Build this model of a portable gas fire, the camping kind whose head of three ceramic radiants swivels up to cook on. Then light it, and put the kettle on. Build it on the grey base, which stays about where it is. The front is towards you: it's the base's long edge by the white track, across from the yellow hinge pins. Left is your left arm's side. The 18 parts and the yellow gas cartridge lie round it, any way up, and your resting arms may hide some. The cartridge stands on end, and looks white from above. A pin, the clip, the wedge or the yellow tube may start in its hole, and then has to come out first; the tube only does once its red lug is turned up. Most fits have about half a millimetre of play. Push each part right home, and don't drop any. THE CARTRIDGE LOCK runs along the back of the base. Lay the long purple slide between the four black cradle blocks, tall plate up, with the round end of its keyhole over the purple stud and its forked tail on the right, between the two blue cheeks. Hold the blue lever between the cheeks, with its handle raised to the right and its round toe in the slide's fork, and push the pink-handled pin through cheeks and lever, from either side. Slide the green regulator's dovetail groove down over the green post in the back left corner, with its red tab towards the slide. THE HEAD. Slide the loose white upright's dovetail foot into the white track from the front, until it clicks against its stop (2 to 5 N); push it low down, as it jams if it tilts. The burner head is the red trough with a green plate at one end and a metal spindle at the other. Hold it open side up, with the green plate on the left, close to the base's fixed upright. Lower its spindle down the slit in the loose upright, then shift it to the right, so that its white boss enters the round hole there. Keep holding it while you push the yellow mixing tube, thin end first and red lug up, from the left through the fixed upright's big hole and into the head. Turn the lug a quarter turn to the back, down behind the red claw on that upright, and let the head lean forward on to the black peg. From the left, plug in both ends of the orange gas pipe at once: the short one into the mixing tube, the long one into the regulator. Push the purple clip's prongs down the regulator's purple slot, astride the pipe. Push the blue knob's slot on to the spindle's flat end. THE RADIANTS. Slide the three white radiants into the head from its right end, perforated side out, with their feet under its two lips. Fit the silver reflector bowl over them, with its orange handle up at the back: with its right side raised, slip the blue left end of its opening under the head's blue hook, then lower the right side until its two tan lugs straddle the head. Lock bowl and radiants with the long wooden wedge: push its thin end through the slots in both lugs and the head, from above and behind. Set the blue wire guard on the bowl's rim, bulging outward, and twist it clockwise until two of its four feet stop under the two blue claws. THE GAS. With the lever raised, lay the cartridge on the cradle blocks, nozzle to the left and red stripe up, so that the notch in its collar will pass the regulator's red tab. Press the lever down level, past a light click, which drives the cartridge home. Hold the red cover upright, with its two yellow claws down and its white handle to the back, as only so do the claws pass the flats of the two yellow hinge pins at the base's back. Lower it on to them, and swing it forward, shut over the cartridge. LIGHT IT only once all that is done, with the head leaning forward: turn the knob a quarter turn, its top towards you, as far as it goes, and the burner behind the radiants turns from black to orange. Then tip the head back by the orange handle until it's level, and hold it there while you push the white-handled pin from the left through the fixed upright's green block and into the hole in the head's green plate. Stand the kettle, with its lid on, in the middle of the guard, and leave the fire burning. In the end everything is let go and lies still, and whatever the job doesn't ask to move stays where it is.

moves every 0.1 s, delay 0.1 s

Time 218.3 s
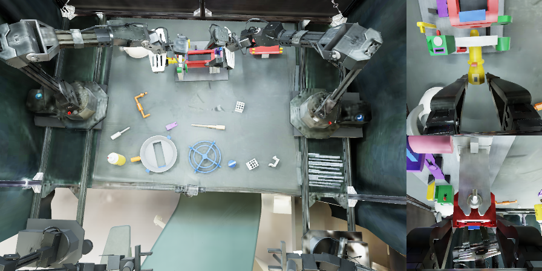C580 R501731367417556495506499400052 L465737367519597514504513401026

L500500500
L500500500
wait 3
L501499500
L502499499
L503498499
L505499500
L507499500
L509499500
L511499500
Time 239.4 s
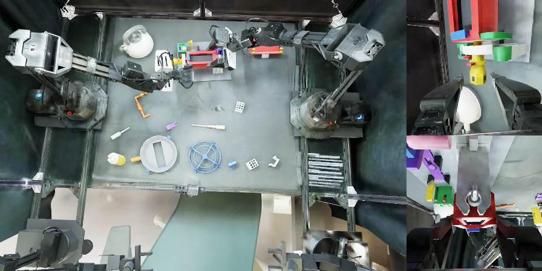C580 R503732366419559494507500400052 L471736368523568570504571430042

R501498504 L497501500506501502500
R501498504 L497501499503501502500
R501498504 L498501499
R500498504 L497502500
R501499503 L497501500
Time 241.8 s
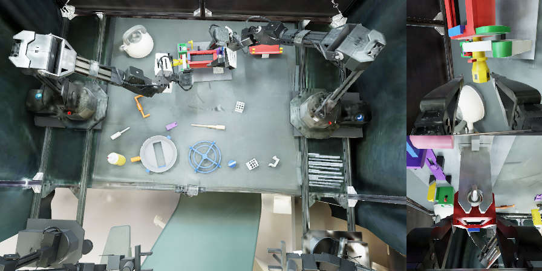C580 R504731367420560494508500400052 L470736368522564574502575434042

R496499500
R496499500
R497500500
R498500499
R498499499
hold
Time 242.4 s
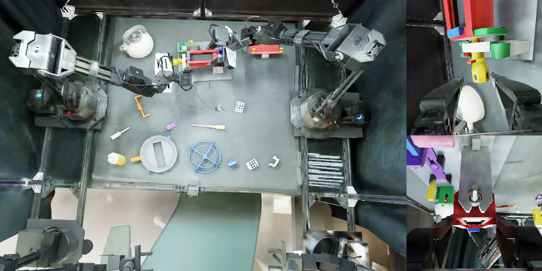C580 R503731367420560495507501400052 L470736368522564574502575434042

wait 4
R499501499499500499490
R500501499
R501501500
R502501500
R504502500
R505502500500500499490
R507502500
R508502501
R509502501
R509502501
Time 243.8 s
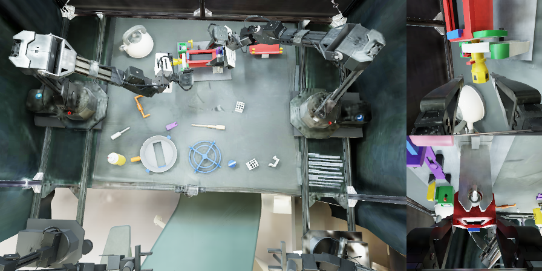C580 R503731367420560495507500400052 L470736368522564574502575434042

R509502501
R509502501
R508502500
R508502501
R507502500
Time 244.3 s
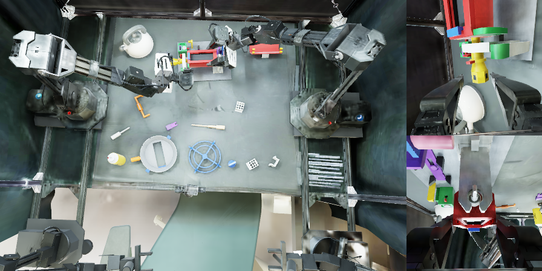C580 R504731367421560494507499400052 L470736368522564574502575434042

R505502501
R502501500
hold
hold
L500500500501500500500
L501500500502500499500
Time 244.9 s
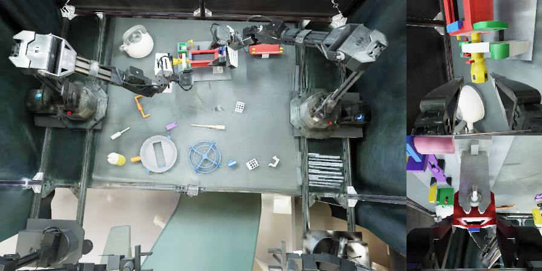C580 R505731367421561495506499400052 L470736368522564574502575434042

L501501500504499500500
L501502499506499500500
L502501499506500500500
L503501499506500500500
L502500500504500500500
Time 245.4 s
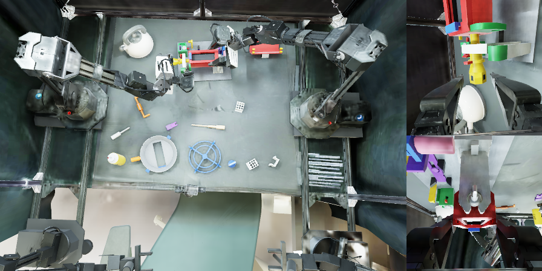C580 R505731367421561495506499400052 L471736368522559578503579439042

hold
hold
hold
hold
hold
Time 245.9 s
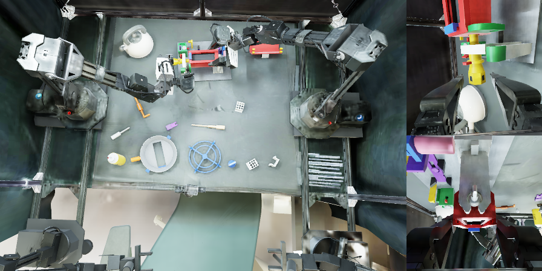C580 R505731367421561495506499400052 L471736368522557579503581441042

hold
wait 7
L500500500500500500460
L501500500500500500460
L500500500500500500472
L500500500500500500476
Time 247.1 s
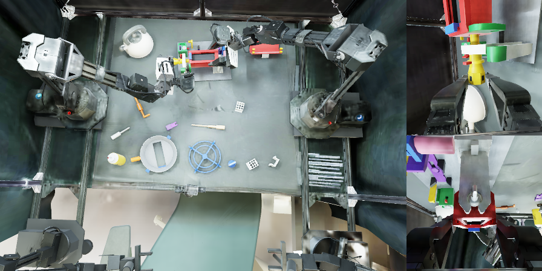C580 R505731367421561494506499400052 L471736368522557580503581441025

L500500500500500500476
L500500500500500500476
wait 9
L501500500
hold
L502500500
L504500500
L505500500
L505500500
L506500500
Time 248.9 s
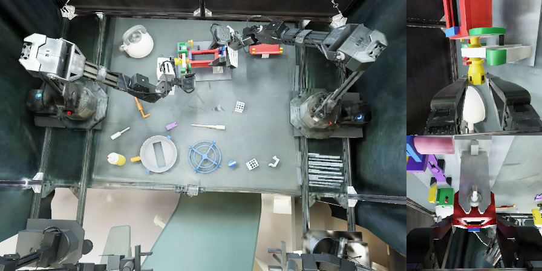C580 R505731367421561494506499400052 L472736368521556580503581442025

L506500500
L505500500
L504500500
L502499500
hold
